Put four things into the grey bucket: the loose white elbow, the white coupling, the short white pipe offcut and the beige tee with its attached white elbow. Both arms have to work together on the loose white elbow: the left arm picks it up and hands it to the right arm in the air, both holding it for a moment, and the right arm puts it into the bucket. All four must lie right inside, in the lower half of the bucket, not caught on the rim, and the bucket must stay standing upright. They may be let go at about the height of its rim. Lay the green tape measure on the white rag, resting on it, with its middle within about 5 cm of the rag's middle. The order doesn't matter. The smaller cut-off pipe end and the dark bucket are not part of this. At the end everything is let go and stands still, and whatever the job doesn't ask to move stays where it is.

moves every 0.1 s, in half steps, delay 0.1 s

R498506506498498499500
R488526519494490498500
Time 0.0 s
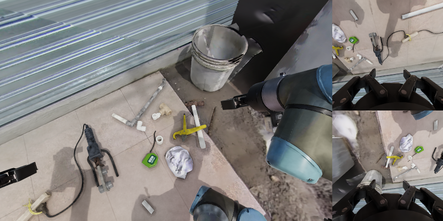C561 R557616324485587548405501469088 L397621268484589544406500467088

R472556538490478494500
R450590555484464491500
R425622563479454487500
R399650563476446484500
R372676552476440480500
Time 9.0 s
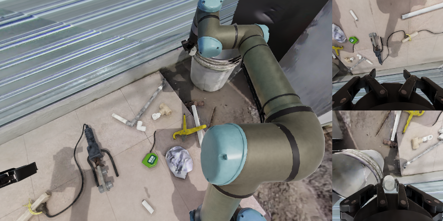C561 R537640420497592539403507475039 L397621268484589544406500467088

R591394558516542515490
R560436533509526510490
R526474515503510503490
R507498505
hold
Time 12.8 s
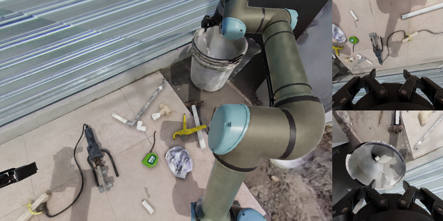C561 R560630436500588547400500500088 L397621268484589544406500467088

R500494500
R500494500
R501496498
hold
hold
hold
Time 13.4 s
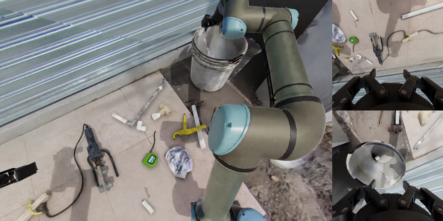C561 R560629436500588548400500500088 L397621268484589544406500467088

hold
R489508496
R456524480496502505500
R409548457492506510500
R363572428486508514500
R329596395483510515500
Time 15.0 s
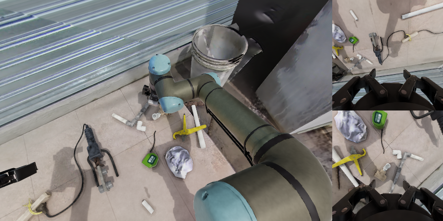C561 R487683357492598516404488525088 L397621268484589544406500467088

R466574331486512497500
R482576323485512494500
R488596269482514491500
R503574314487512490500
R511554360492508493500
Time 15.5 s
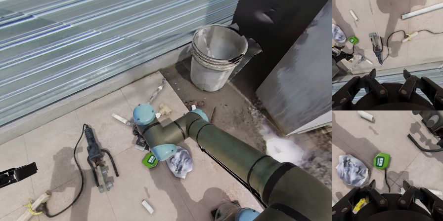C561 R480702312497600503407496535088 L397621268484589544406500467088

R510532416495506496500
R506514464
R501502492
hold
hold
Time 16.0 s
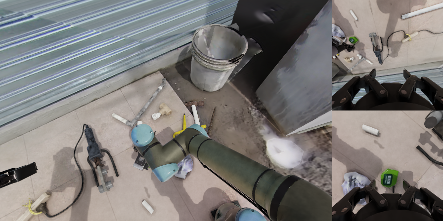C561 R482708297500600500408500539088 L397621268484589544406500467088

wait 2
R500512500498502499500
R500520500498506499500
R500530500498508499500
R503528499500508500500
R503530499
R502528501
R501530503
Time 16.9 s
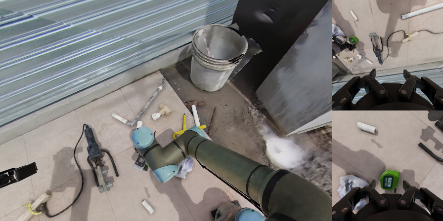C561 R482714297500600500410500543088 L397621268484589544406500467088

R502530501
R500528500
R500524500
R500516500
R500512500
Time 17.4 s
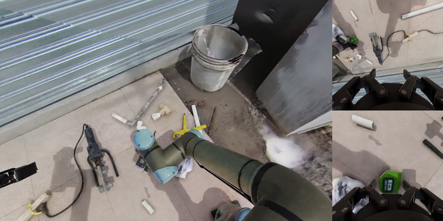C561 R482719297500600500410500543088 L397621268484589544406500467088

R500506500500500500460
R500504500500500500460
R500502500500500500460
R500500500498500499460
R500498500498500499460
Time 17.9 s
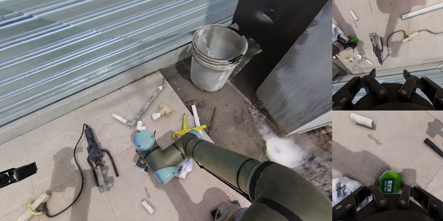C561 R482720297500600500410500543068 L397621268484589544406500467088

R500496500500500500460
R499486502
R499474502
R500468500
R499466504
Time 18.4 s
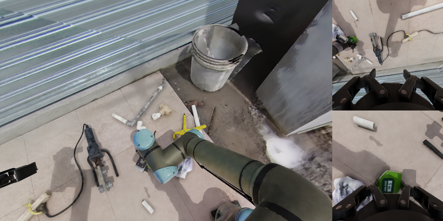C561 R482718297500600500410501543068 L397621268484589544406500467088

R499468504
R499466504
R499472502
R499476504
R499486504
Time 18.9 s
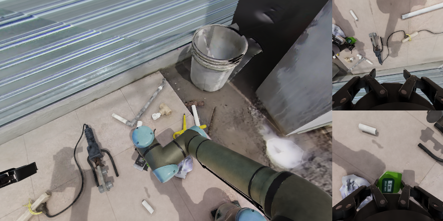C561 R482711297500600500410501543068 L397621268484589544406500467088

R499492504
R499496502
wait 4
R520494504500510500490
R571488500500532500490
R631484490500558500490
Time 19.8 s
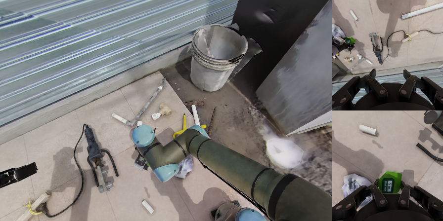C561 R484709297500600500411500546068 L397621268484589544406500467088

R660486476500574500490
R647494466500574500490
R601502469500554500490
R546504482500526500490
R513504494
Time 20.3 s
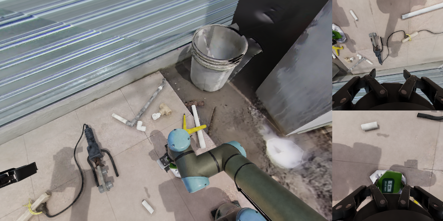C561 R512707292500600500443500582068 L397621268484589544406500467088

hold
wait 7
R500508500
R500516500
R499522497
R499522497
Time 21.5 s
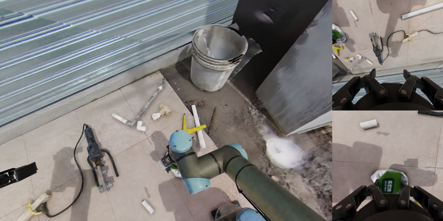C561 R513709292500600500444500583068 L397621268484589544406500467088

R499522497
R500522500
R500518500
R500516500
R501510498
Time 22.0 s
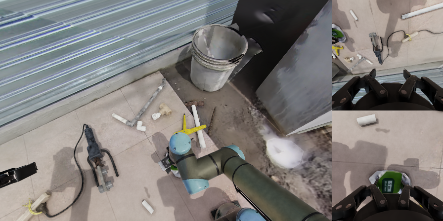C561 R513714292500600500444500583068 L397621268484589544406500467088

R501508498
R500504500499498502520
R499502502499498502520
R498500499500500500520
R498500499500500500513
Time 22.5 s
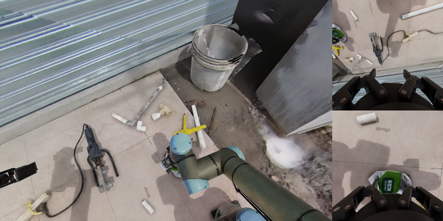C561 R513715292500600500443500582081 L397621268484589544406500467088

R498498499
R499494502
R500486500
R499478502
R499472502
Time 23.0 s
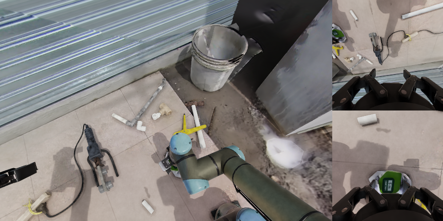C561 R513714291500600500443500582088 L397621268484589544406500467088

R499472502
R499472502
R499472502
R499476502
R500480500
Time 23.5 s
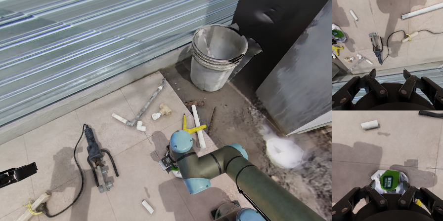C561 R513708292500600500443500582088 L397621268484589544406500467088

R500488500
R499492502
hold
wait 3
R496496511
R486488546
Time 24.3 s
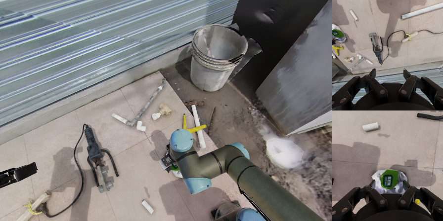C561 R513706292500600500443500582088 L397621268484589544406500467088

R470478591
R458474638
R447478671500498500500
R445488693500496500500
R443502701
